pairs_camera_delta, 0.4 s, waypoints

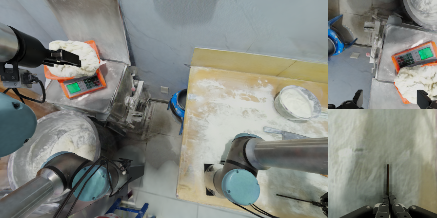R 717 445 612, 1 38 92, -20 91 -37, 4. L -324 -151 436, 1 -11 99, -100 -2 1, 88. Camera 767, -2 -38 -92

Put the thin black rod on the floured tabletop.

R: position x=+0 y=+2 z=+5 grip=+18 | L: grip=+1
